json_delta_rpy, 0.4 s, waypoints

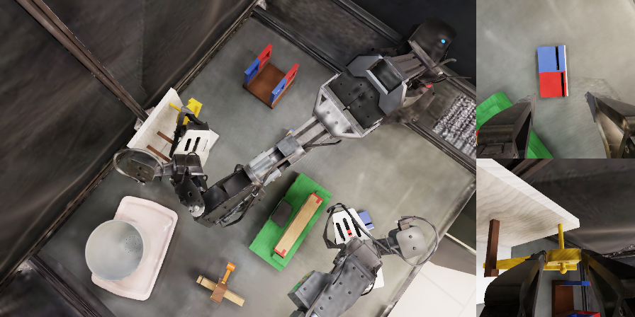R 306 -41 166, 76 -49 -42, 5 -60 80, 36. L -130 -91 76, -19 -37 -91, -85 52 -3, 57. Camera 97 35 766, 12 -14 -98, -77 -64 0

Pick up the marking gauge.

{"right": {"position": {"x": -5.0, "y": -0.4, "z": 0.0}, "rotation": {"roll": 0.2, "pitch": 0.0, "yaw": 0.3}, "grip": 0.00}, "left": {"position": {"x": 3.7, "y": 44.1, "z": 7.7}, "rotation": {"roll": 2.3, "pitch": -0.5, "yaw": 1.6}, "grip": 0.67}}
